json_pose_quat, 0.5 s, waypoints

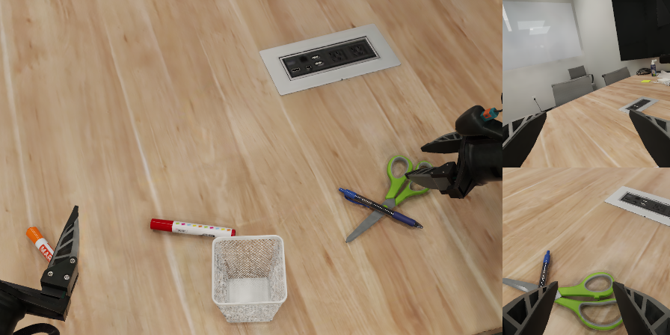R 496 -336 68, 54 50 -67, 65 -76 -4, 54. L 441 193 297, 88 -47 -3, -46 -86 -21, 90. Camera 97 61 806, 53 -16 -83, -29 -96 0
{"right": {"position": [0.496, -0.336, 0.068], "rotation": [0.158, -0.861, -0.309, -0.372], "gripper": 0.054}, "left": {"position": [0.441, 0.193, 0.297], "rotation": [0.096, 0.675, -0.246, 0.689], "gripper": 0.090}}

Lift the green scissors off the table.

{"right": {"position": [0.518, -0.369, 0.064], "rotation": [0.117, -0.882, -0.308, -0.337], "gripper": 0.053}}
